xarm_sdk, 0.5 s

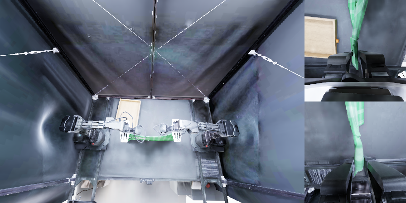R -5 -172 305, 0 -1 -100, 100 -1 0, 11. L -4 183 261, 0 1 -100, -100 -2 0, 9. Camera -213 11 1245, 44 -2 -90, 2 -100 3
right.set_servo_cartesian([-4.6, -172.4, 305.0, -179.8, 0.8, 89.5])
right.set_gripper_position(143)
left.set_servo_cartesian([-3.9, 182.7, 261.3, -179.9, 0.6, -88.9])
left.set_gripper_position(108)

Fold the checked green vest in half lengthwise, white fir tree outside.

right.set_servo_cartesian([-62.7, -172.5, 263.6, -179.9, 0.1, 89.8])
right.set_gripper_position(0)
left.set_servo_cartesian([-65.2, 185.5, 216.1, -179.9, 0.9, -89.3])
left.set_gripper_position(0)
